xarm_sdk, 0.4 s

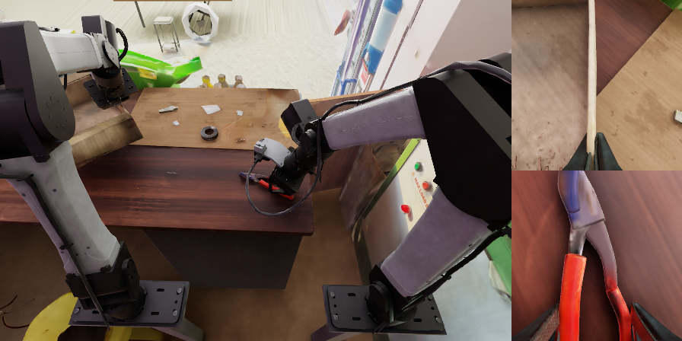R 279 -47 15, 16 40 -90, 90 -43 -3, 45. L 476 394 120, 47 41 -78, 67 -74 1, 3. Camera -96 -8 543, 62 2 -79, 2 -100 -1
right.set_servo_cartesian([278.8, -47.3, 15.0, -178.0, -25.4, 63.9])
right.set_gripper_position(390)
left.set_servo_cartesian([475.5, 393.9, 120.5, 179.2, -38.3, 42.8])
left.set_gripper_position(30)

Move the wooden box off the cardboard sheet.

right.set_servo_cartesian([285.7, -44.3, 20.5, -179.1, -27.0, 64.2])
right.set_gripper_position(0)
left.set_servo_cartesian([511.1, 427.2, 120.1, 180.7, -38.7, 20.7])
left.set_gripper_position(0)
